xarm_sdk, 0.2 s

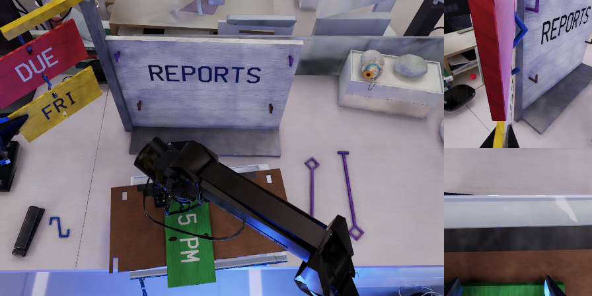R 335 17 132, 30 -1 -95, 2 -100 1, 59. L 472 334 263, 61 -76 -21, -78 -62 0, 5. Camera 6 -6 899, 49 -7 -87, -10 -99 3
right.set_servo_cartesian([334.6, 17.1, 131.7, 179.2, -17.5, 1.5])
right.set_gripper_position(575)
left.set_servo_cartesian([472.2, 334.2, 263.1, 179.2, -77.8, -50.6])
left.set_gripper_position(48)

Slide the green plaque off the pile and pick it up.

right.set_servo_cartesian([336.8, 17.5, 146.0, 179.3, -17.0, 0.8])
right.set_gripper_position(585)
left.set_servo_cartesian([472.2, 334.2, 263.1, 178.8, -77.7, -50.2])
left.set_gripper_position(0)
